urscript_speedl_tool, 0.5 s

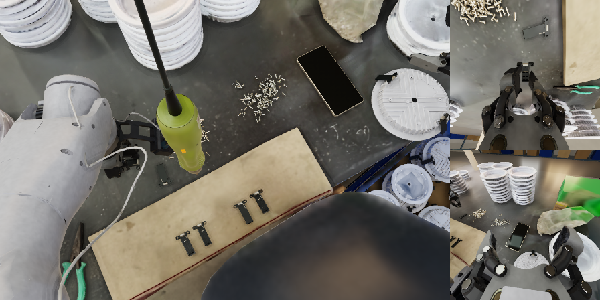R 347 552 375, -75 23 62, 63 -1 77, 121. L -206 731 187, 4 100 -1, 10 -1 -100, 13. Camera 791, 0 96 28, 100 0 0

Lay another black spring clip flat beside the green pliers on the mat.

speedl(in_tool([0.000, 0.000, 0.000, 0.00, 0.00, 0.00]), a=5) # right
rq_move(0) # right
speedl(in_tool([-0.001, 0.003, 0.000, 0.14, 0.00, -1.59]), a=5) # left
rq_move(255) # left
